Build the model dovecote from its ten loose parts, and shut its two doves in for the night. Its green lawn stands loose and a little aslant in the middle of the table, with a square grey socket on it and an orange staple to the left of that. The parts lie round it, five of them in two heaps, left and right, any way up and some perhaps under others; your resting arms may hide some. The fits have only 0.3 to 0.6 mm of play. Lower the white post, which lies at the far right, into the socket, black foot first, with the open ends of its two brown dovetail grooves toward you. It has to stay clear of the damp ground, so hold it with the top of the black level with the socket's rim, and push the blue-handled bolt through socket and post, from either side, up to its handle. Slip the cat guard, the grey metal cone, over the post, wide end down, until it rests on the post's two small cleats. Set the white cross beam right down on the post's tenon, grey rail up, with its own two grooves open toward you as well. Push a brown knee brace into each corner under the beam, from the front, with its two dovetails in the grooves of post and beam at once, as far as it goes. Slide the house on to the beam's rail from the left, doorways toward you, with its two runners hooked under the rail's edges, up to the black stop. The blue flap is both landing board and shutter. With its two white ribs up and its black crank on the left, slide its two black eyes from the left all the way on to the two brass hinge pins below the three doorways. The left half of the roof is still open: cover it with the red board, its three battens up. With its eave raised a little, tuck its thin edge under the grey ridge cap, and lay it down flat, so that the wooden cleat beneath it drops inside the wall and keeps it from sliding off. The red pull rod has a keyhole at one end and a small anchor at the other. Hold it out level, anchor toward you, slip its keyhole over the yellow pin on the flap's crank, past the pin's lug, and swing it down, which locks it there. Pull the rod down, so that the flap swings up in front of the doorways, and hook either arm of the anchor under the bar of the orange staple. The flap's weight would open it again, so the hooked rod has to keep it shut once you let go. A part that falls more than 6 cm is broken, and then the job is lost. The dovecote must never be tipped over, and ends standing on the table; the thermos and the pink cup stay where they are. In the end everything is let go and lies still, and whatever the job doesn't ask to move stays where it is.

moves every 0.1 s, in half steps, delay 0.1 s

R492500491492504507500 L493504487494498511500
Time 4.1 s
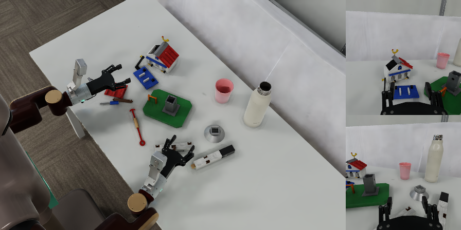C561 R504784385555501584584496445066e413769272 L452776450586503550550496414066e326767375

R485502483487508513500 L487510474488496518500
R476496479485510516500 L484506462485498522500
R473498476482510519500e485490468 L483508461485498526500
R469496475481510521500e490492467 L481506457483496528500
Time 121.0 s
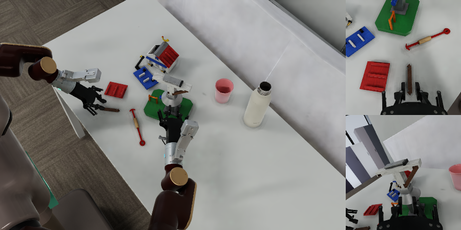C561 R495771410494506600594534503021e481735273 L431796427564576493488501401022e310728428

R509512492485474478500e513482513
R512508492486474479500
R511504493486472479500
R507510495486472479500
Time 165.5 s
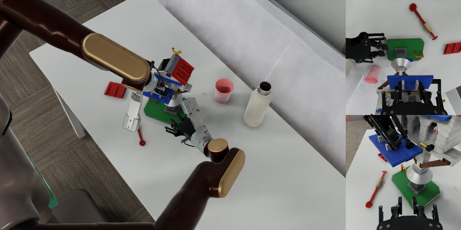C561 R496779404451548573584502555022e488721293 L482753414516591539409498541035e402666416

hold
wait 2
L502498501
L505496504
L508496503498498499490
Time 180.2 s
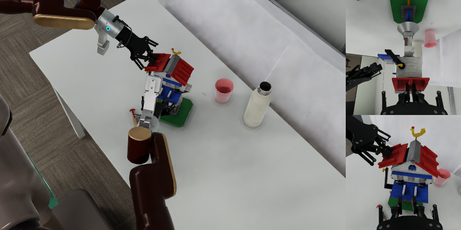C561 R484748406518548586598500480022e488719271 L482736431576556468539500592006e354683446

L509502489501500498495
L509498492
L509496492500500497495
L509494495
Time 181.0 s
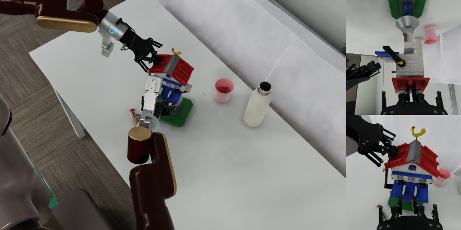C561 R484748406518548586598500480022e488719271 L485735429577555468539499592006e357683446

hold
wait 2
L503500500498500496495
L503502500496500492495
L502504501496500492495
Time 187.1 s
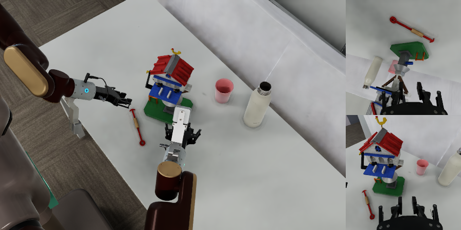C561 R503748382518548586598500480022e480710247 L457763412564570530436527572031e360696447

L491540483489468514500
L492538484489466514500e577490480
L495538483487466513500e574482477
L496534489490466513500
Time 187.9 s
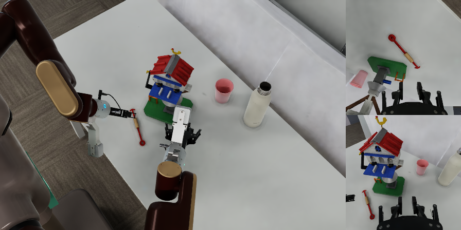C561 R503748382518548586598500480022e480710247 L454778407531586540406521527031e386697439

L515538507489464514500e545502472
L523534510491466511500
L521536509488464511500
L518536504488466511500
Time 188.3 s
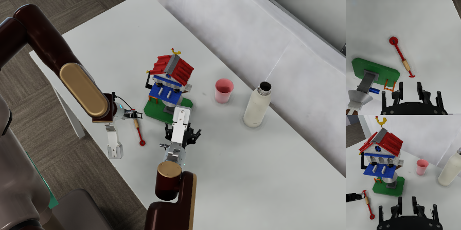C561 R503748382518548586598500480022e480710247 L457786408512592538401512501031e394698434

L512522504494478508500e526494480
L509518502495482506500e523488480
L512516507495482506500
L511518506495482506500
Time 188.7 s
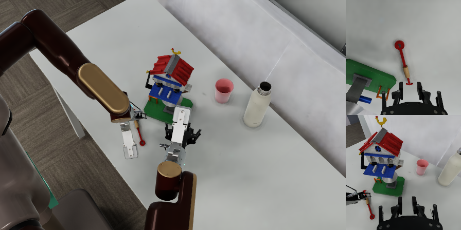C561 R503748382518548586598500480022e480710247 L460790409501594535401507485031e399699430

L506516502496486505500
L504514498495488503500e518488484
L504514498493488505500e519482482
L511508509499488504500
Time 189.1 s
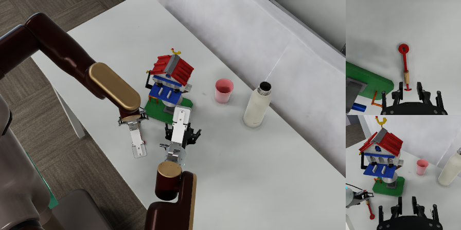C561 R503748382518548586598500480022e480710247 L460794409495595531403502476031e402700428

L509510505499488504500
L503508500498492503500
L498504499e505492494
Le504490495
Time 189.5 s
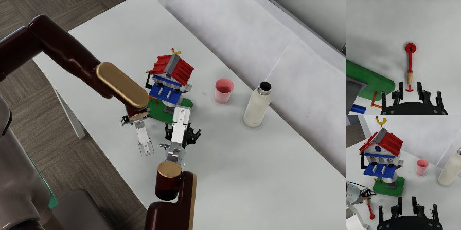C561 R503748382518548586598500480022e480710247 L461795409491595529405500470031e404699426

hold
hold
hold
hold
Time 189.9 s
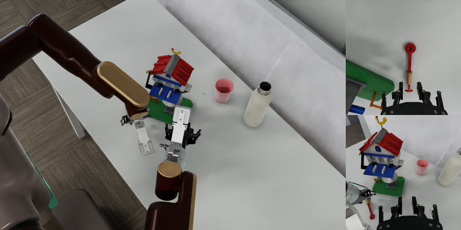C561 R503748382518548586598500480022e480710247 L461795410491595530404501471031e404699426

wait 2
L500512503
L499522504
L496524505
L498518506e507490491
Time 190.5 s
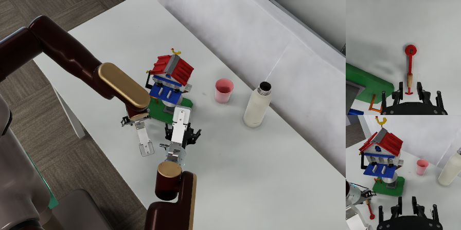C561 R503748382518548586598500480022e480710247 L461798410491595529404500470031e404700425

L499514507e510484490
L500510513
L498514509
L498510503
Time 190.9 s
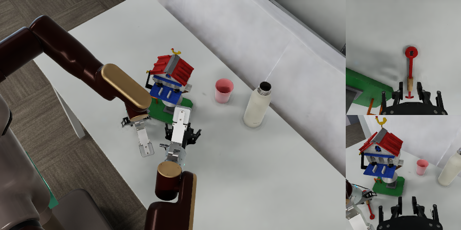C561 R503748382518548586598500480022e480710247 L461801411491595529404500471031e405699424

L498508503500498500491
L499506504500498500491e505492494
L499506504500500500489e506488492
L502500507503502500494
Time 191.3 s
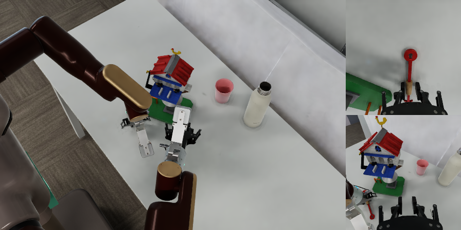C561 R503748382518548586598500480022e480710247 L461802411491595529405500470021e406699424

L500500503503500500479
L502500501500500500481
L502500501500500500488
L499500502500498500488
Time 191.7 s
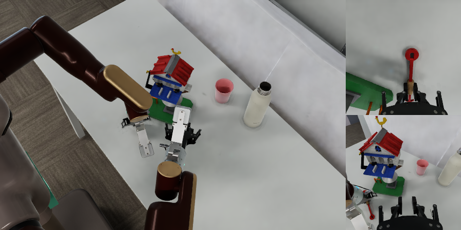C561 R503748382518548586598500480022e480710247 L461802411491595529404500470012e406698423

L499500502500500500488
hold
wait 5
L500486497
L500474497498498499490
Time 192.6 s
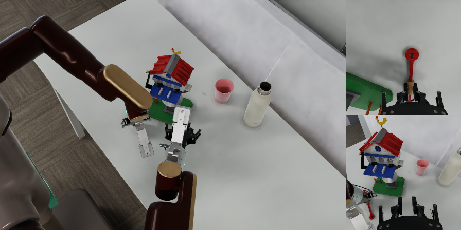C561 R503748382518548586598500480022e480710247 L461801411491595529404500471012e406697424

L497466490493496499490
L494464482489494501490
L490460467480490499490
L488456457474488497490
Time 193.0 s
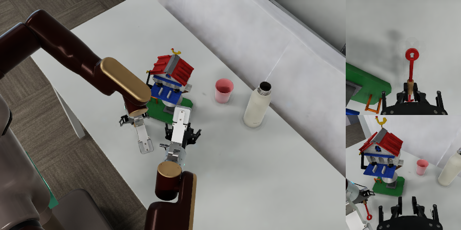C561 R503748382518548586598500480022e480710247 L459794407490597521406497466012e403693426

L485458455471486498490e471472523
L484460449470486499490e473476522
L483458454470486499490
L481458444466484498490
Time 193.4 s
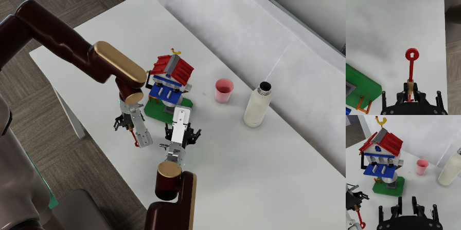C561 R503748382518548586598500480022e480710247 L456786398490599498410490458012e396691432

L481458444464482497490
L481458444463482499490
L484456452467482500490e464500523
L489456459470482499490e468496518
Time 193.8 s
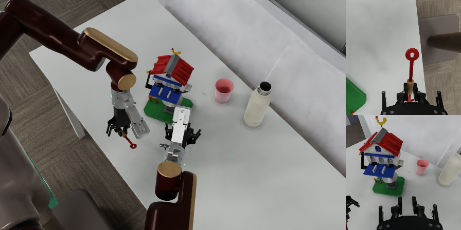C561 R503748382518548586598500480022e480710247 L452777386492595470416478450012e387693438

L492452468472482500490
L492448468469480501490
L494448469469478501490
L494450472470480502490
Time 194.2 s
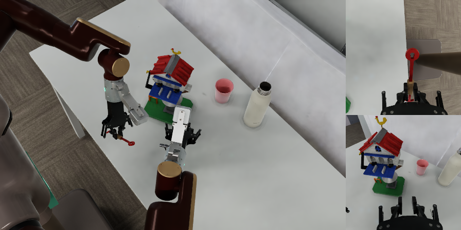C561 R503748382518548586598500480022e480710247 L450766379498586450424466444012e379695442

L494448472470480502490
L495446471470478502490e460510515
L496448476469476504490e460506512
L498450483470478502490
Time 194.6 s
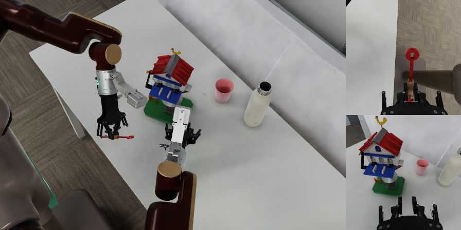C561 R503748382518548586598500480022e480710247 L449755374506573432435451442012e371699445

L502456491472478503490
L502462494472478503490
L503466502472476503490
L505466507471474505490e459498506
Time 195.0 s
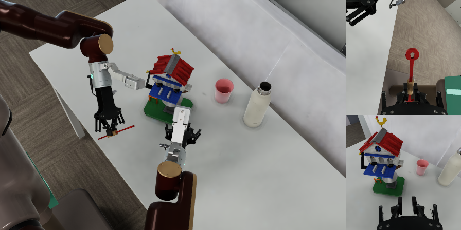C561 R503748382518548586598500480022e480710247 L450746373517558420446438443012e362701447

L508466509472474506490e461492505
L507470513474476507490
L508472516472476506490
L508480519475476506490
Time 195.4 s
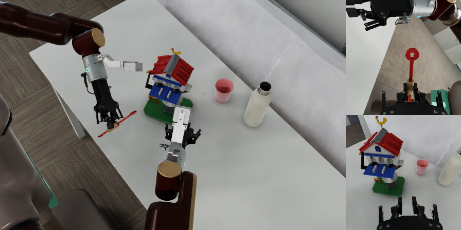C561 R503748382518548586598500480022e480710247 L452739375531541414459424449013e354702448

L509486525475476506490
L511490531472476506490
L511498537474474507490
L513504541477474507490
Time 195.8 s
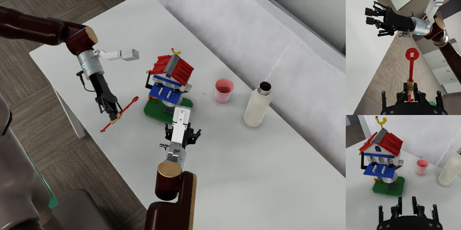C561 R503748382518548586598500480022e480710247 L455736381546526415471414458013e347705448

L512506546475476509490
L513508548473476509490
L512516556473472509490
L511524560474472510490
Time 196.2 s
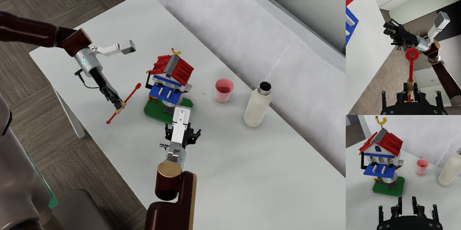C561 R503748382518548586598500480022e480710247 L457737391560513421483406471012e341707447

L509530563474474510490
L506530561477478510490
L502524540488486506490
L505518532489488504490
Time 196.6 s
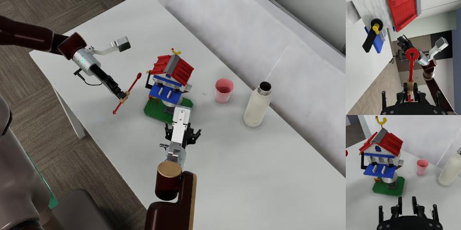C561 R503748382518548586598500480022e480710247 L459742402571506429492402484013e337710446

L507516533486488504490e491520495
L507520533488488506490e491522495
L506514525492490504490
L506512518493492502490
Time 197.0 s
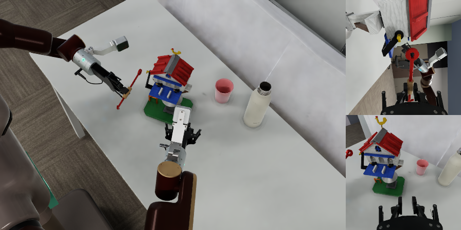C561 R503748382518548586598500480022e480710247 L460745407576502435496401491013e336712445

L509510517493492502490
L509508515493494502490
L508508509496496502490
L510506503
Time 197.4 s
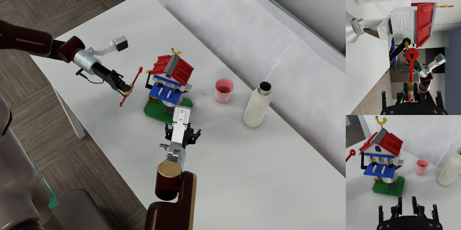C561 R503748382518548586598500480022e480710247 L462746411579501438497400495013e337713445

L513504500497498500490
L514504498e507518498
L508504499e502516497
hold
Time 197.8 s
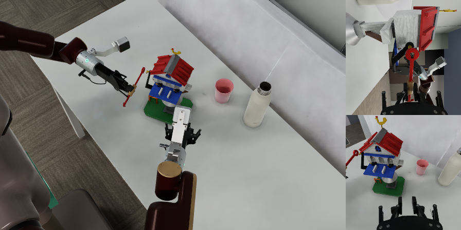C561 R503748382518548586598500480022e480710247 L464747410579500439497400496013e338715445

hold
hold
L504502498
L507502498497500500490
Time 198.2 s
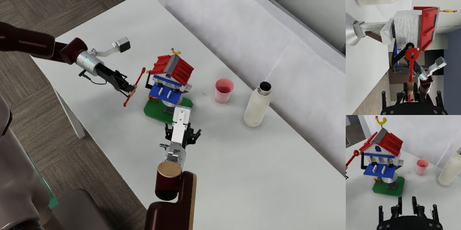C561 R503748382518548586598500480022e480710247 L464747410579500439497400496012e338716445

L508500496
L507500498
L507500498
L507500501e501516496
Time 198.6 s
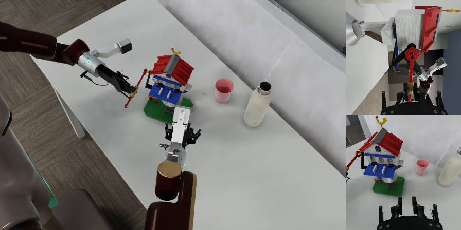C561 R503748382518548586598500480022e480710247 L465747410579500439497400497012e339717445

L506498499e499518494
L507498498
L508500496
L508500496
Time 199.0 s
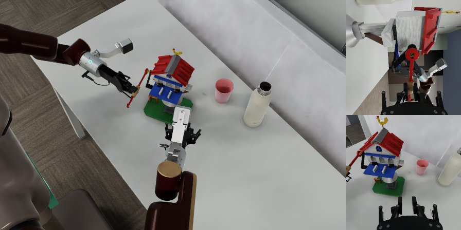C561 R503748382518548586598500480022e480710247 L467747410579500439497400497013e339719444

L500500500
L500500500
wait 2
L499498502499502502490
L496496502496504502490
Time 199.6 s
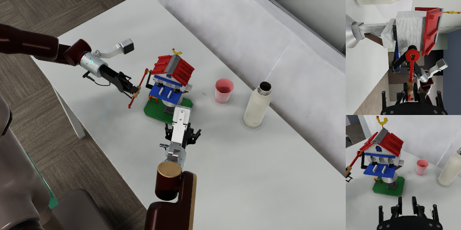C561 R503748382518548586598500480022e480710247 L467747409579500438498400497013e340719444

L496494502496504502490
L496494502495504503490
L498494503496504502490
L498496503496504502490e500512497
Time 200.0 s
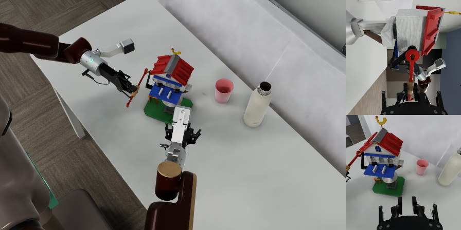C561 R503748382518548586598500480022e480710247 L466746410577499436500400501013e340719444

L499496502e498512496
L500496503
L503498500
L506500499
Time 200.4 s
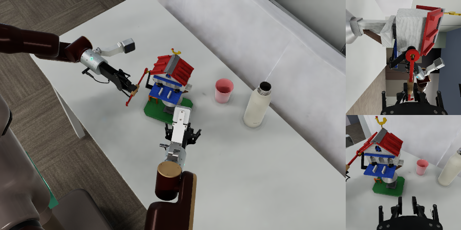C561 R503748382518548586598500480022e480710247 L466746410576499435500400502013e340720444

L507498498
L506498499
L506498499
L507498498e501516496
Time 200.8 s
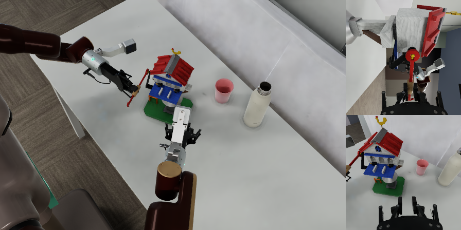C561 R503748382518548586598500480022e480710247 L467746409576499435500400502013e341721444

L510498497e504518495
L511498496
L507500498
hold
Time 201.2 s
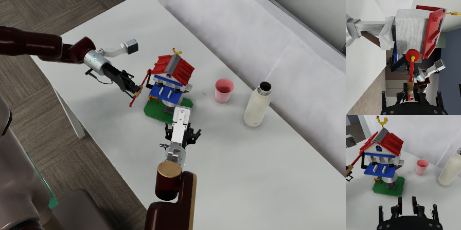C561 R503748382518548586598500480022e480710247 L469746409576499435500400502013e342723443

hold
hold
L500508500511500496490
L500518500523502493490
L502522501527502491490
